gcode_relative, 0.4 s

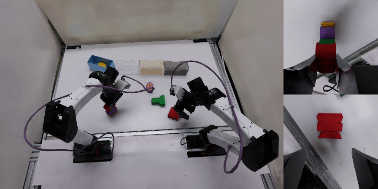R 159 -196 109, 23 44 -87, 87 -50 -2, 85. L 217 201 105, 9 -10 -99, -72 -69 0, 31. Camera -191 27 936, 48 -1 -88, -5 -100 -2

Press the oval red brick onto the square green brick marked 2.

T2 G91 G1 X-0.4 Y0.0 Z1.2 A0.4 B0.4 C0.0 S53.7
